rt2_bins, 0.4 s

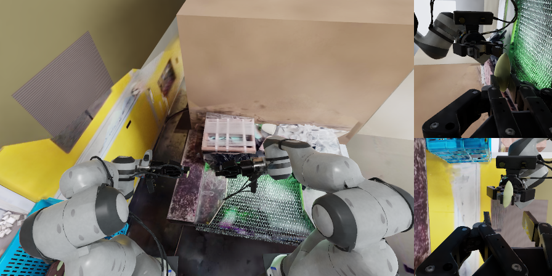R 385 4 276, -3 99 -13, 0 13 99, 45. L 394 146 284, -1 -99 -13, -1 13 -99, 19. Camera -77 33 1129, 62 1 -79, -2 -100 -3

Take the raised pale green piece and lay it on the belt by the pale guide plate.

0 125 138 130 141 127 126 124 131 114 126 117 129 129 255
